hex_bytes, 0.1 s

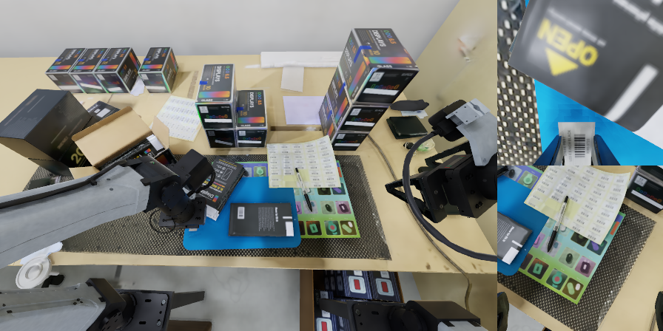R 270 295 157, -28 83 49, 87 0 49, 97. L -164 529 146, 0 100 -1, 100 1 5, 20. Camera 560, -2 85 52, 100 2 0

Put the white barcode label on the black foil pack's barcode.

8008008008008008000007FC81F78E800800800D23
